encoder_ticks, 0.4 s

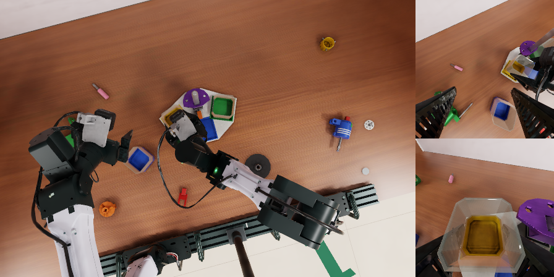R joints 49 119 55 31 23 15, 377 87 46, 80 32 -50, 37 -93 0, 64. L joints 9 88 67 -38 26 36, 380 239 176, 54 -36 -76, -56 -83 0, 93. Camera 263 22 888, 4 -1 -100, -26 -97 0
2608,3402,2673,2397,2307,2224,64,2154,3046,2810,1610,2339,2457,93

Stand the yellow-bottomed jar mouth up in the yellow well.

2611,3412,2671,2400,2306,2220,53,2154,3046,2810,1610,2339,2457,94
